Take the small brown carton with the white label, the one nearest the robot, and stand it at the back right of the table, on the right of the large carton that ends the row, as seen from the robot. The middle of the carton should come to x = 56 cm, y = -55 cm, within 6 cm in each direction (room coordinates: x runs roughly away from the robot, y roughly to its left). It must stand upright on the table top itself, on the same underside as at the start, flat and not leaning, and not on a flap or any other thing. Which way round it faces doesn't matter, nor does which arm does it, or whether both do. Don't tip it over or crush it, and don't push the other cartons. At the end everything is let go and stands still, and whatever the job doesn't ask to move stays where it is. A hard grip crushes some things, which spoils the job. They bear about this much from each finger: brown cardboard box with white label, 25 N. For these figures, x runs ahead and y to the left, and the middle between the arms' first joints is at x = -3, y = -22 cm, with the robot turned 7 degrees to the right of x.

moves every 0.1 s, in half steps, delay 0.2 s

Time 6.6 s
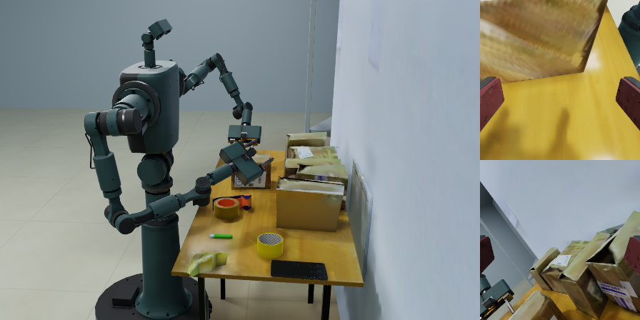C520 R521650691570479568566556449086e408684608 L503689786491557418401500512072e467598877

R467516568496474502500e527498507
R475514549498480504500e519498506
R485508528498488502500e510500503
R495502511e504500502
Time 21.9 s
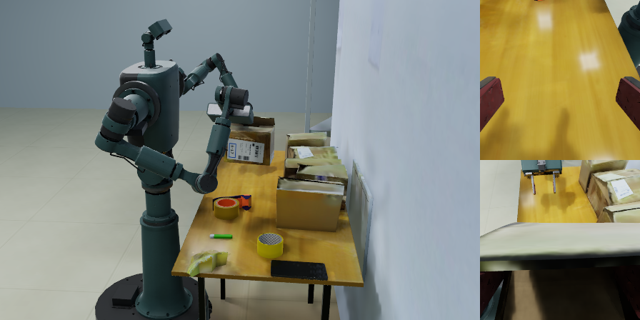C520 R498627694520559578597499477057e474651608 L503689786491557418401500512072e467598877

hold
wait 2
R513506491e501498490
R544518461496502502500e500496458
R582530419492504505500e500490422
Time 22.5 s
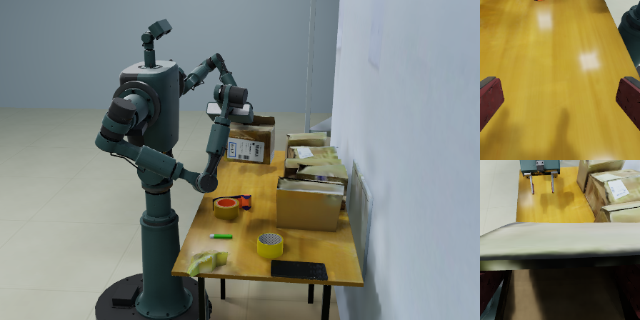C520 R498628694519559578597498478057e474650605 L503689786491557418401500512072e467598877

R608532380494508503500e493484392
R621528351498514502500e481482377
R619518331502518502500e471476376
R605508330506520499500e466474389
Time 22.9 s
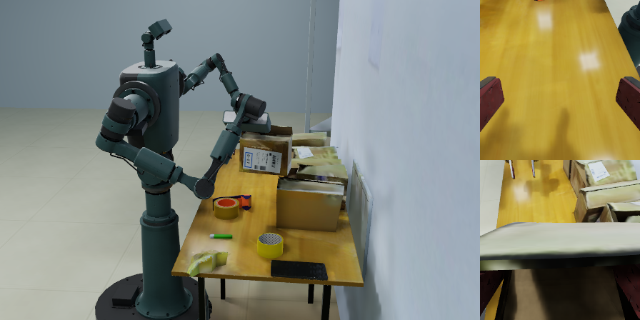C520 R519635671522563575596499473057e472648589 L503689786491557418401500512072e467598877

R579498353506518497500e467478413
R547496405504512498500e479484448
R516496464e492494481
R503500494
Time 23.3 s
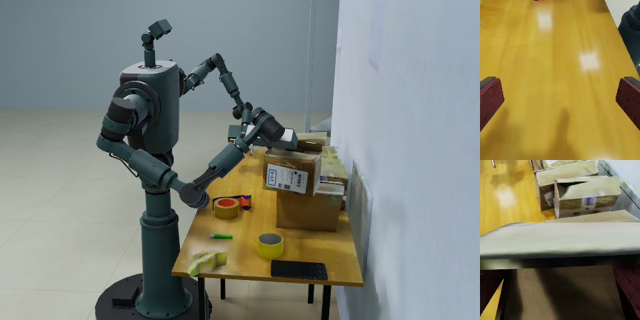C520 R536635642531559574592499462057e467644571 L503689786491557418401500512072e467598877

hold
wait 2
R506504497e500500502
R521518492e503504508
R539536484500498498500e503510514
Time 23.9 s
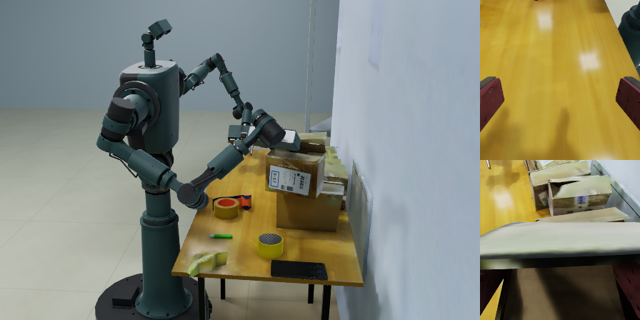C520 R537635641531559574592499462057e466644570 L503689786491557418401500512072e467598877

R552558481502496498500e504514520
R558580478502494500500e505516526
R554598478500494502500e505518530
R542610482500492502500e505518532
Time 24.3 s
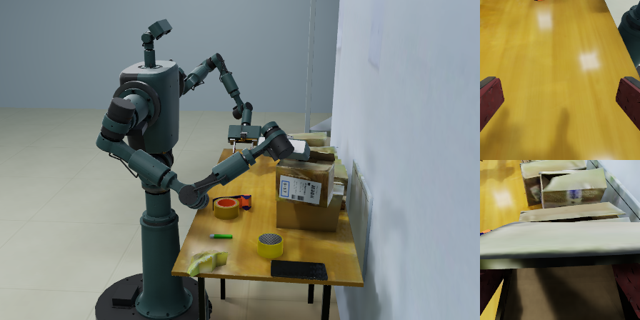C520 R547647637530558575594497465057e467646573 L503689786491557418401500512072e467598877

R529616487500490502500e503518530
R517614492500490504500e503516528
R506604497500492504500e502514524
R498580502500494502500e500512518
